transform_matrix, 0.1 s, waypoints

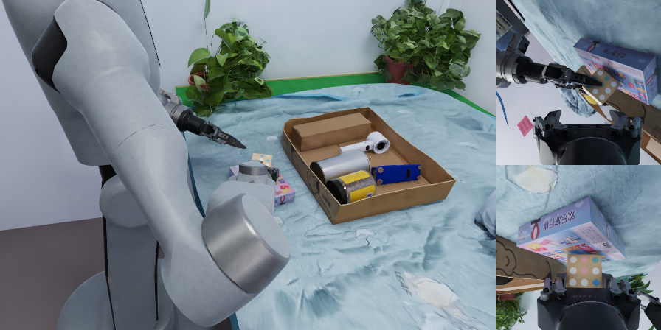R 338 14 74, 32 83 -46, -93 38 4, 57. L 293 54 134, 76 -61 -21, 35 66 -66, 86. Camera 89 -745 679, 22 77 -60, 97 -26 1
right matrix: -0.203 -0.926 0.318 0.338 -0.416 0.376 0.828 0.014 -0.886 0.036 -0.462 0.074; gripper: 0.057
left matrix: -0.545 0.351 0.762 0.293 -0.429 0.663 -0.613 0.054 -0.721 -0.661 -0.211 0.134; gripper: 0.086

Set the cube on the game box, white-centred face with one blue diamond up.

right matrix: -0.296 -0.890 0.347 0.340 -0.205 0.414 0.887 0.012 -0.933 0.192 -0.305 0.105; gripper: 0.034
left matrix: -0.546 0.350 0.761 0.293 -0.430 0.662 -0.613 0.054 -0.719 -0.662 -0.211 0.134
